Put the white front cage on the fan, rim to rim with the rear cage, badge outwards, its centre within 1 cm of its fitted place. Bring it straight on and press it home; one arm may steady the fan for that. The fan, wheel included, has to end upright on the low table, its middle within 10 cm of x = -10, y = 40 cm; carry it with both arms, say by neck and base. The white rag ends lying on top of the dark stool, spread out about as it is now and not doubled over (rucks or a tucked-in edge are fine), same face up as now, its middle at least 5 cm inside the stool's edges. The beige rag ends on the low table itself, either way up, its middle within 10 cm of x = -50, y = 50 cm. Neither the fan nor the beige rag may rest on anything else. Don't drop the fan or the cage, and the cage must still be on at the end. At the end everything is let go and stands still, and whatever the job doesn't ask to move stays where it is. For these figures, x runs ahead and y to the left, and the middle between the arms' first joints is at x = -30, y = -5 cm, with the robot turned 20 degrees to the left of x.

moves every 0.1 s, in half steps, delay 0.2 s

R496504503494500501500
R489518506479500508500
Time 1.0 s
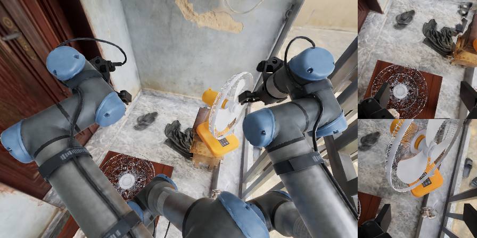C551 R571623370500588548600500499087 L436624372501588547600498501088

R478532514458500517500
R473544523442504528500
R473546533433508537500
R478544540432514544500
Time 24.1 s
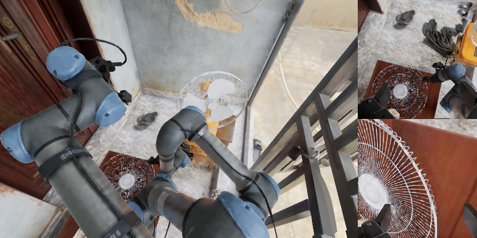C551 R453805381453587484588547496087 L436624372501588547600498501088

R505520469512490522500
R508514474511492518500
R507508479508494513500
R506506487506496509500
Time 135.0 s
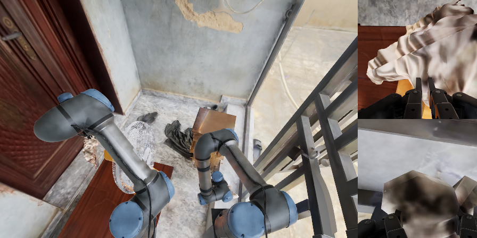C551 R592864356534594495512501599056 L351746413514596476528520594009

L725464708511534508492
L662478635509522505492
L694474634511524502492
L746468640511528504492
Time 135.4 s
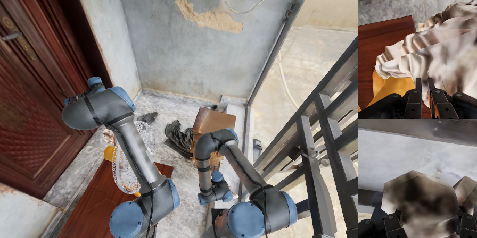C551 R592864356534594495512501599056 L377742442506598479541517589009

L721470626511526504492
L740468602511526502492
L778464588512530500492
L754466578510526500492
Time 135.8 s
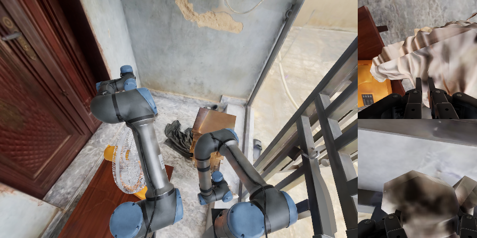C551 R592864356534594495512501599056 L419736468501599486556512582009

L747470548510524500492
L765466531510526498492
L737470526510524498492
L707474504508520497492
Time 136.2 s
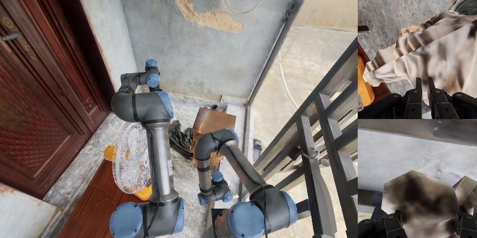C551 R592864356534594495512501599056 L455731479499600491566508574009

L691476493508516497492
L725468487510520496492
L641484485506514499492
L561492492502506500492
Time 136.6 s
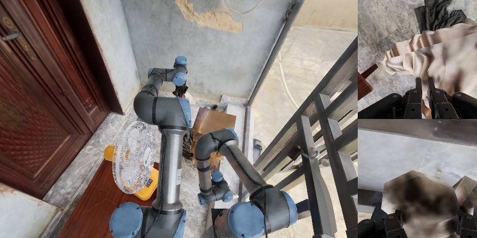C551 R592864356534594495512501599056 L506725482500600498578501562009

L518498499
hold
hold
hold
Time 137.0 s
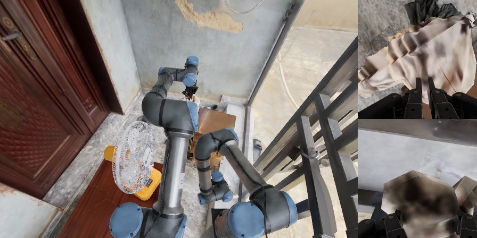C551 R592864356534594495512501599056 L519723480500600500581500559009

hold
hold
hold
L534518498
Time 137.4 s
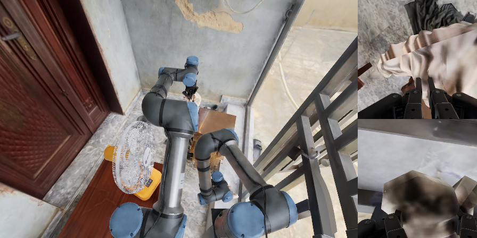C551 R592864356534594495512501599056 L519723480500600500581500559009

L622566490
L736628467
L690604471
L719626441
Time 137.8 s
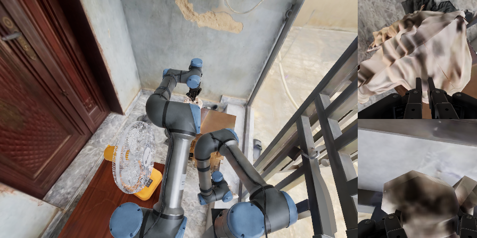C551 R592864356534594495512501599056 L532730479500600500581500559009

L738646406
L714630412
L665606410
L604572432
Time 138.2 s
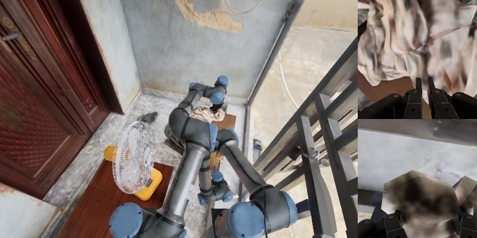C551 R592864356534594495512501599056 L569751470500600500581500559009

L592560442
L523516482
hold
hold
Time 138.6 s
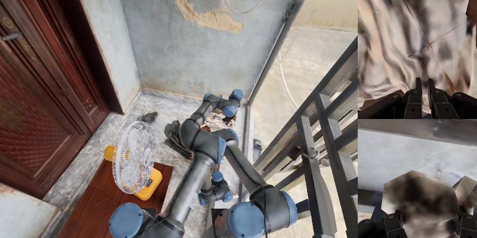C551 R592864356534594495512501599056 L593767456500600500581500559009

hold
hold
L498500500500500500540
L498500500500500500540
L498500500500500500540
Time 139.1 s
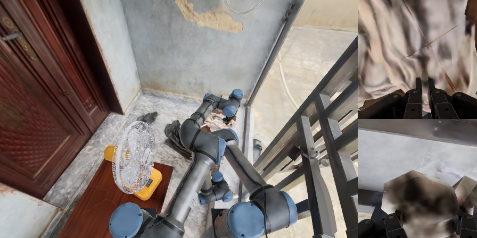C551 R592864356534594495512501599056 L593767456500600500581500559009

L500496502500500500531
L500496502500500500520
L500496502500500500508
hold
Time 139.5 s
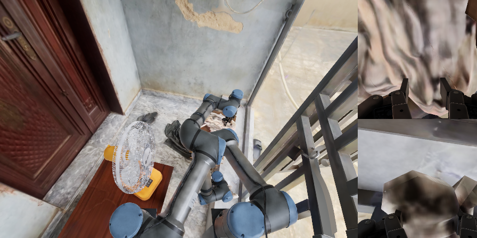C551 R592864356534594495512501599056 L593767455500600500581500559046

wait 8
L500492500
L500486500
L500466500
L500448502
L500428502502500500521
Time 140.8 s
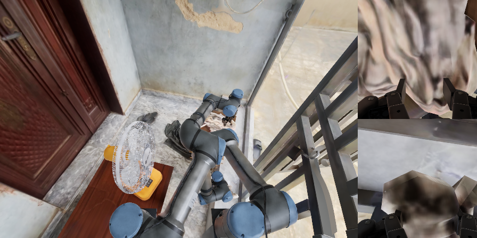C551 R592864356534594495512501599056 L593766455500600499581501559050

L500420502502500500521
L500428502500500500532
L502444502500500500520
L502470502500500500511
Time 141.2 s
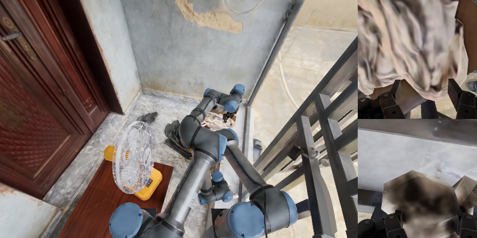C551 R592864356534594495512501599056 L593756456500600500581500559062

L500488500
L500492500
L500496500
hold
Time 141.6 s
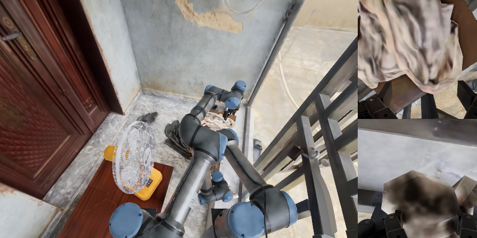C551 R592864356534594495512501599056 L593750456499600499581501559082

L502494502
L502494502
L502494502
L502496500
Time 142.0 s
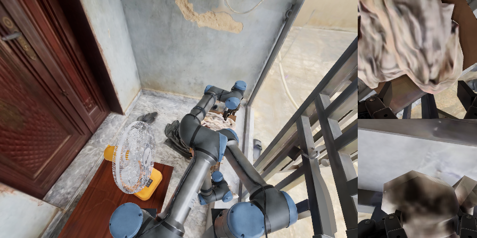C551 R592864356534594495512501599056 L593750456499600499581501559082

hold
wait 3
L478500504496500499500
L417502514481502495500
L334500525461500486500
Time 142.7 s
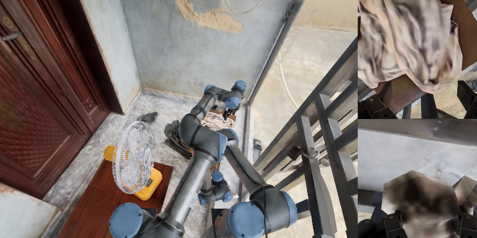C551 R592864356534594495512501599056 L593750456499600499581501559082

L265490527447498476500
L239474513442494465500
L240456498446490456500
L266444492453484451500
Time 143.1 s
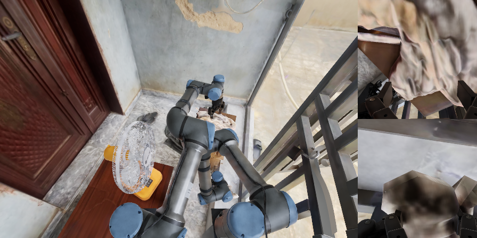C551 R592864356534594495512501599056 L563749459509596475581507558082

L312444489466482455500
L381458491481486469500
L446480495493494485500
L488492500
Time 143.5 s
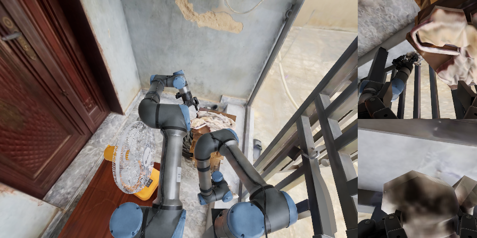C551 R592864356534594495512501599056 L523741457538580453577502564082

hold
hold
hold
hold
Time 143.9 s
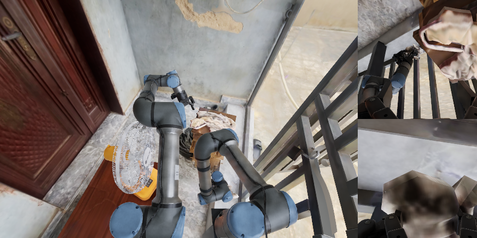C551 R592864356534594495512501599056 L519739457542577452576500565082

R498498502
R494492511498494502490
R486482525497488505490
R478470540495480507490
R472460551493476507490
R466448562491468510490
R459438570492464511490
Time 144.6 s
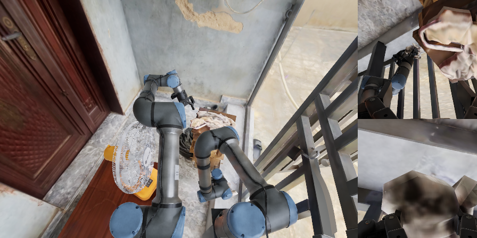C551 R589860361532595496504503600056 L519739457542577452576500565082

R454428575492458513490
R452418577490454514490
R450410579490450516490
R450400579490448516490
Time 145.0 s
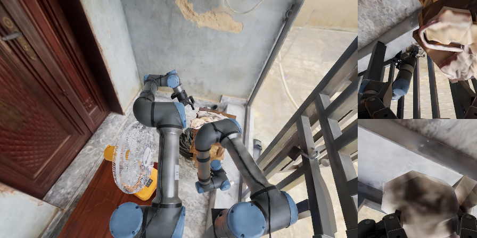C551 R582849374526597498480507598056 L519739457542577452576500565082

R450394575493444517490
R449386571494442515490
R450382565497440517490
R451378559498442514490
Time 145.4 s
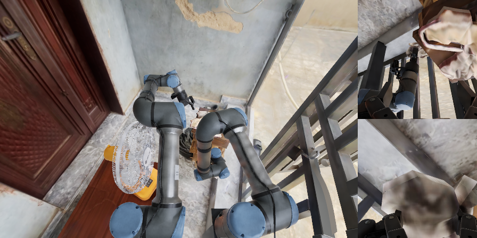C551 R574833386518598499452509587056 L519739457542577452576500565082

R452378553498440514490
R457378546500442514490
R458380537502442514490
R462382529504446513490
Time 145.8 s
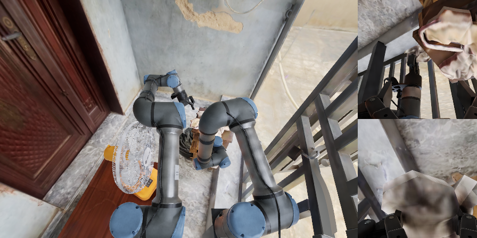C551 R564809398507600503420504560056 L519739457542577452576500565082

R465390524504448512490
R470396517504450512490
R474408512506456509490
R479418506505462507490
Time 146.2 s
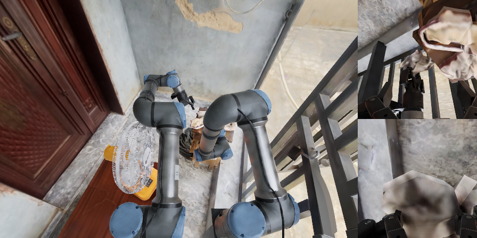C551 R557788403497600505404496529056 L519739457542577452576500565082

R480430503505468505490
R484442501503472506490
R488458500503480506490
R492476501503488504490
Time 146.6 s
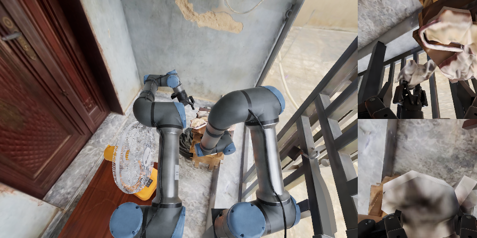C551 R554774405491599507401491506056 L519739457542577452576500565082

R498490500
hold
hold
hold
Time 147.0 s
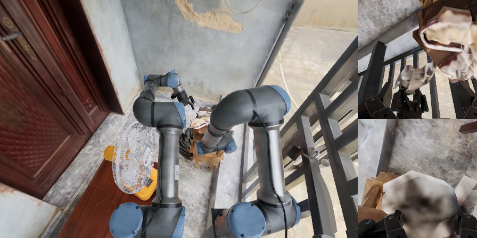C551 R553770405489599508401489498056 L519739457542577452576500565082

hold
R493496509502494500490
R480486538509484503490
R460472576517468503490
R441456611525454506490
R430444627531442505490
